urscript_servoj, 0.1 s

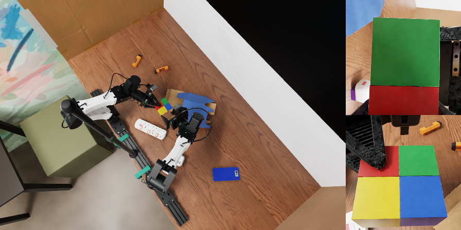R joints 24 92 59 -13 -63 -33, 279 36 210, -6 94 -34, 99 1 -15, 94. L joints -1 51 25 -4 56 -68, 247 110 205, 48 -83 -30, 21 -22 95, 36. Camera 56 -272 1349, 19 24 -95, 81 -59 1
servoj([0.4127, 1.5988, 1.0285, -0.2186, -1.1011, -0.5792]) # right
rq_move(2) # right
servoj([-0.0104, 0.8945, 0.4345, -0.0662, 0.9712, -1.1933]) # left
rq_move(159) # left

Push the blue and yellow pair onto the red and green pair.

servoj([0.3100, 1.6368, 1.1158, -0.4019, -1.1543, -0.7595]) # right
rq_move(0) # right
servoj([0.1156, 0.8692, 0.5164, -0.3825, 0.9746, -0.9063]) # left
rq_move(255) # left
